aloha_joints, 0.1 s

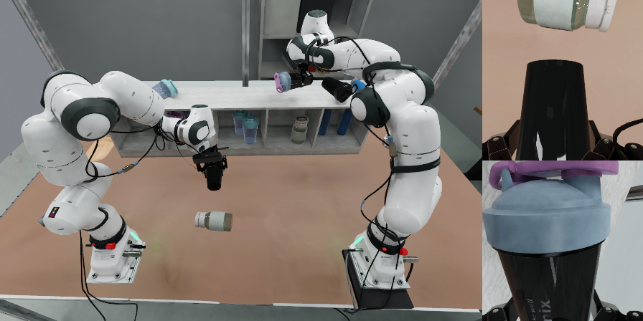R joints 45 24 -31 -77 6 117 -96, 712 -268 414, 34 1 -94, 86 40 32, 77. L joints -95 10 48 -136 -28 136 149, 305 153 126, -19 -9 -98, -10 99 -7, 77. Camera -441 -3 967, 71 2 -70, 2 -100 -1
[-1.660, 0.175, 0.832, -2.377, -0.484, 2.374, 2.594, 0.87, 0.792, 0.422, -0.535, -1.338, 0.105, 2.039, -1.668, 0.87]

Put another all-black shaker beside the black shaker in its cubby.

[-1.609, -0.116, 0.885, -2.531, -0.565, 2.380, 2.647, 0.42, 0.867, 0.394, -0.566, -1.346, 0.029, 1.981, -1.525, 0.41]
